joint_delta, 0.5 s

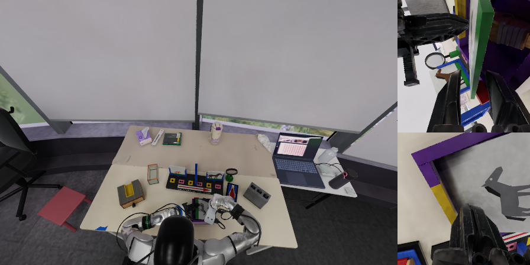R joints -66 -75 67 -17 -13 -30 67, 232 -130 65, 4 17 -99, 24 95 17, 0. L joints -33 41 -58 -32 61 7 -30, 238 -57 85, 46 -79 -41, -5 44 -90, 25. Camera -56 -62 1019, 67 3 -74, 8 -100 3

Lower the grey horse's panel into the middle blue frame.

R500500500500500500500499 L494492497511502502501475
